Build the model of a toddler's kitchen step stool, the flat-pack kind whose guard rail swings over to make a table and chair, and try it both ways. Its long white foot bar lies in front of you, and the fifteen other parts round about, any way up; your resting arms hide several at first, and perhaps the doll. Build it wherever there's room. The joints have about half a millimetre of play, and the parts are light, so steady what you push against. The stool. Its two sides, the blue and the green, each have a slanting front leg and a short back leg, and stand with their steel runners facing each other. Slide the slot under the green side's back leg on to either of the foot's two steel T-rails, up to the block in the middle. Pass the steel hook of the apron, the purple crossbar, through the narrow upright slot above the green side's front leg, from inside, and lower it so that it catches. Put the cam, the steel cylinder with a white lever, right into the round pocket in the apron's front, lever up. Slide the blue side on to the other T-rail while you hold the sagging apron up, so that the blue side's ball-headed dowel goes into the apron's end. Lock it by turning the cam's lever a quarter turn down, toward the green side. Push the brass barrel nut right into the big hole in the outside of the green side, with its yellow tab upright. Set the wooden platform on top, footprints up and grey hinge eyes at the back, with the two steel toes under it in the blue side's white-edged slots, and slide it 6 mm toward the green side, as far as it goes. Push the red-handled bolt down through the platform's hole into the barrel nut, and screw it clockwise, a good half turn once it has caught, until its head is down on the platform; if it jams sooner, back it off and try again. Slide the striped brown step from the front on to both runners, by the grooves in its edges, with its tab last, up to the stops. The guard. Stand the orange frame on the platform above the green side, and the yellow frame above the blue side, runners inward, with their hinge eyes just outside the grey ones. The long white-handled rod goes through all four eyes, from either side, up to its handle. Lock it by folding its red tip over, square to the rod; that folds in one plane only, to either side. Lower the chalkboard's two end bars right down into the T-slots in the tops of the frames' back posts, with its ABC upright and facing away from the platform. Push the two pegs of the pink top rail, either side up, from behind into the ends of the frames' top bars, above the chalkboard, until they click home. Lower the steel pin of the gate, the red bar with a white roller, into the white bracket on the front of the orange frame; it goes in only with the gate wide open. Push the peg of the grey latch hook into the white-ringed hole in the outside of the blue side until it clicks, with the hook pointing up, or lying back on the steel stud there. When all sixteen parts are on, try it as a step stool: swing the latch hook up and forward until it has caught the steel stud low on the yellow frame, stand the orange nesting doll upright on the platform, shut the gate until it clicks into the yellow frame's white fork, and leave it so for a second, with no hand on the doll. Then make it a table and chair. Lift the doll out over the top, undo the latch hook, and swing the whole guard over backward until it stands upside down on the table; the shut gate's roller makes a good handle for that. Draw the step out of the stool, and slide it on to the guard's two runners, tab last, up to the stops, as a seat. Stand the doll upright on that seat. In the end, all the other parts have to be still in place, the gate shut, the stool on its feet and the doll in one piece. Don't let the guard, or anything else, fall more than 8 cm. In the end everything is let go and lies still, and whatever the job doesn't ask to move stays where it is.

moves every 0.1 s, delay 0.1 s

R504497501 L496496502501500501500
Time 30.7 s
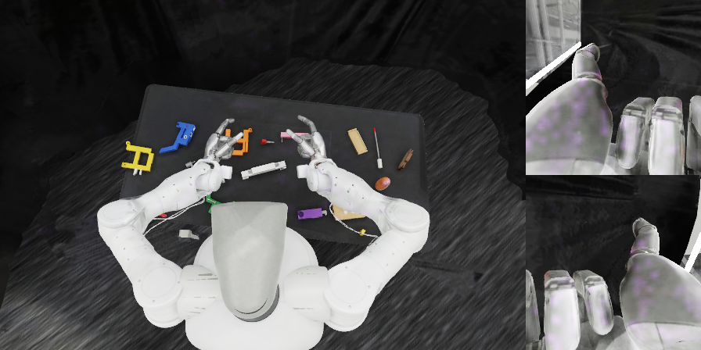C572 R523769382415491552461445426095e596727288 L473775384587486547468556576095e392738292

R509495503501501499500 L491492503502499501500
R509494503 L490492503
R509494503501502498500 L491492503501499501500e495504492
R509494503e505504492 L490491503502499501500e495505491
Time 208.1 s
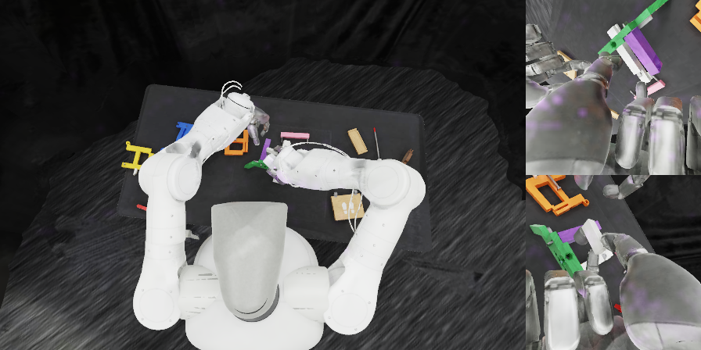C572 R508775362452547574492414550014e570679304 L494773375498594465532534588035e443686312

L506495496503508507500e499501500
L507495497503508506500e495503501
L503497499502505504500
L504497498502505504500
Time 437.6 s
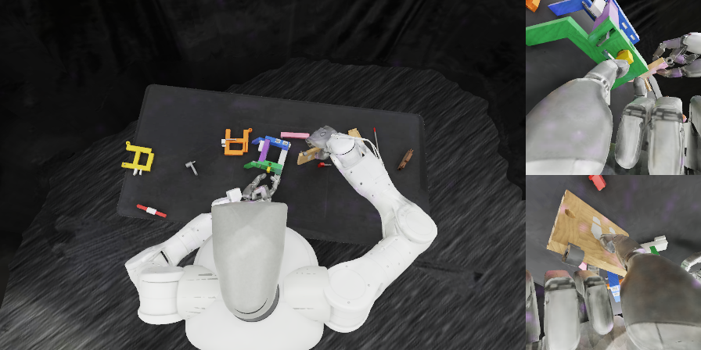C572 R547797372501600501534501406010e598729285 L502800347536483592592493462017e405771262

R500498500
hold
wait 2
R499494500498502501493
R497489500496504503493
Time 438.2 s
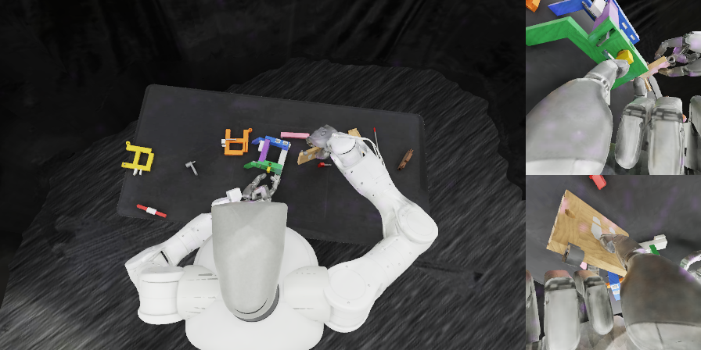C572 R547796372500600500534500406010e598729284 L502800347536483592592493462017e405771262

R496487500496505504493
R496487500496506504493
R496486500495506504493
R496487500495505504493
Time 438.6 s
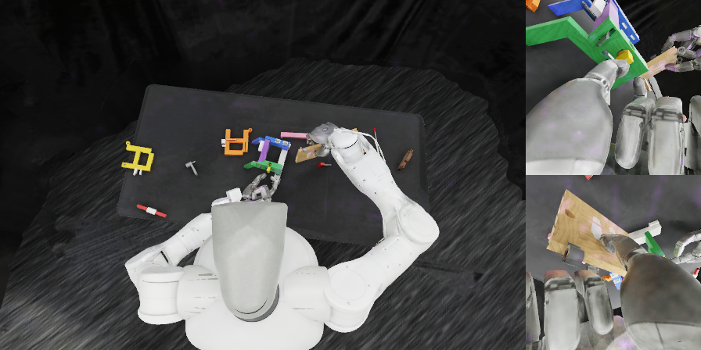C572 R545790371494600494526495404010e598728285 L502800347536483592592493462018e405771262

R495487500495506504493
R495487500494508505493
R494487500494508506493
R496493500496505503493
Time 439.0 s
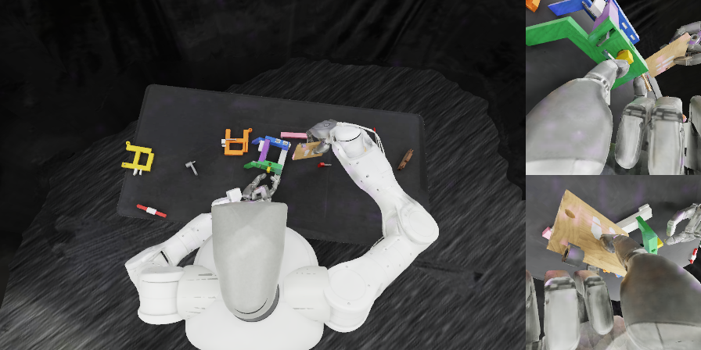C572 R543785371486598487517489402010e598728285 L502800347536483592592493462018e405771262

R496493500495506504493
R494489499493509506493
R494490499493508505493
R493490499493508506493
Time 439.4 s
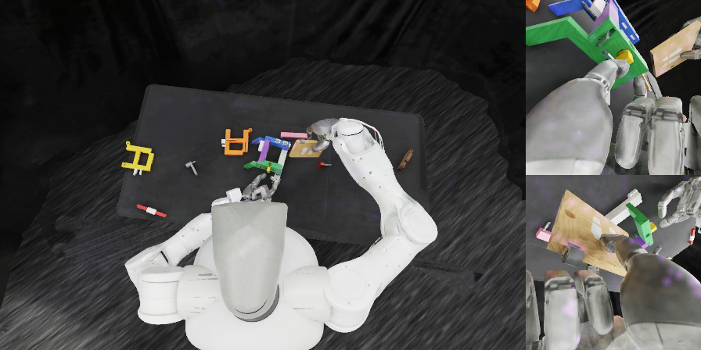C572 R541781371477595480507481402010e597729286 L502800347536483592592493462018e405771262

R493489499492510507493
R495493500493507505493
R494493500493508506493e499496503
R491490499491512508493e500495503
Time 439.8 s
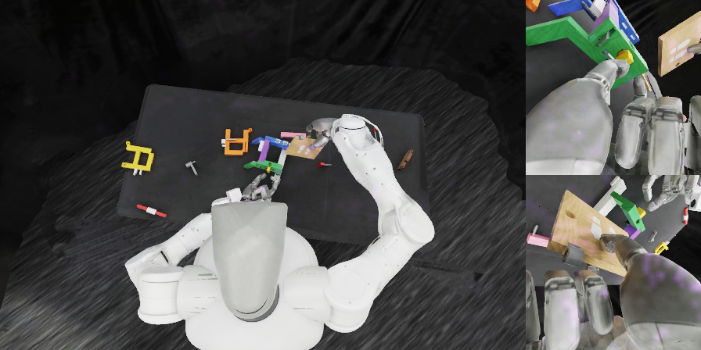C572 R538777371465590474497471404010e596730287 L502800347536483592592493462018e405771262

R496494500494507504493
R495495500494507505493
R492492499491511508493
R491493499490513508493
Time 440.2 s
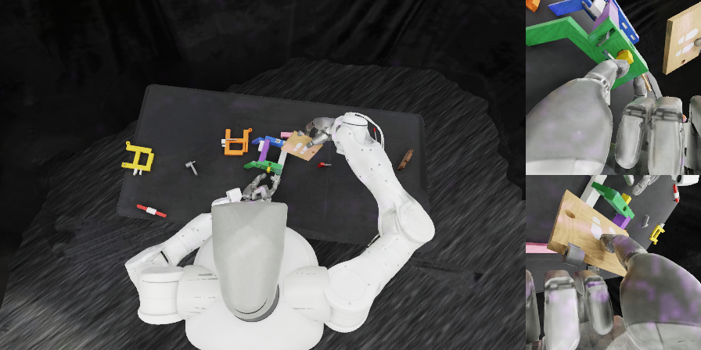C572 R535774371452583470487460409010e596729288 L502800347536483592592493462018e405771262

R491494499490513508493e501494502
R490495499489512509493e502490502
R492496500489512508493
R492498499490513508493
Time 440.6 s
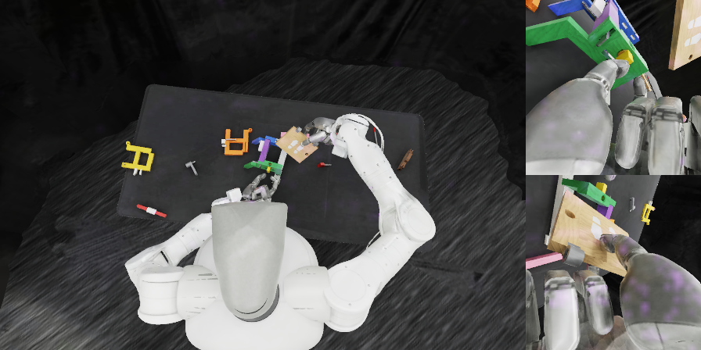C572 R531771370436570468478444420010e596727288 L502800347536483592592493462018e405771262

R491498499490513509493
R493499500490513508493
R492501500489513508493
R492502499489512508493
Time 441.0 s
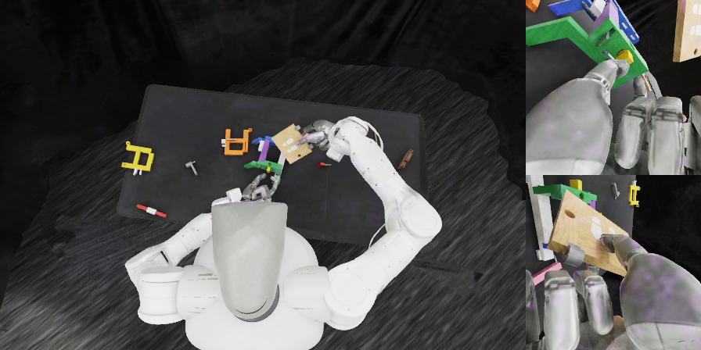C572 R527771370421555472472429435010e597720289 L502800347536483592592493462018e405771262

R492503499490512508493
R492505499490513508493
R492506499490513509493
R492506499490513509493
